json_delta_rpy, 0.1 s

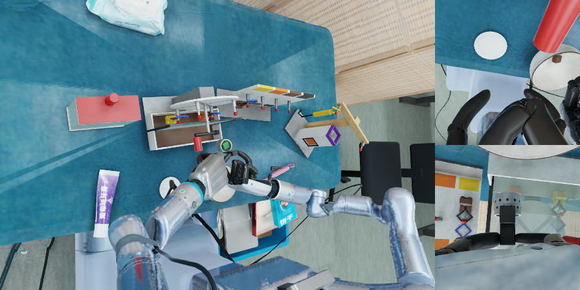R 352 4 143, 88 16 -45, -22 97 -7, 17, tips -6 99 109, -24 113 138, -25 80 84, -39 82 69, -57 80 61. L 292 124 151, -36 -23 -90, 33 -94 10, 38, tips 28 91 118, 56 121 141, 46 80 85, 53 84 62, 67 80 48. Camera 347 493 797, 4 -56 -83, -4 -83 55

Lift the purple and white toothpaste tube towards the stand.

{"right": {"position": {"x": 9.1, "y": 1.1, "z": -4.5}, "rotation": {"roll": 0.9, "pitch": 2.0, "yaw": -1.7}, "grip": 0.00}, "left": {"position": {"x": -3.5, "y": 12.5, "z": -4.0}, "rotation": {"roll": 0.6, "pitch": -1.8, "yaw": -1.6}, "grip": 0.47, "thumb": {"thumb_x": 0.5, "thumb_y": -0.7, "thumb_z": 1.1}, "index": {"index_x": 0.1, "index_y": 1.6, "index_z": 0.4}}}
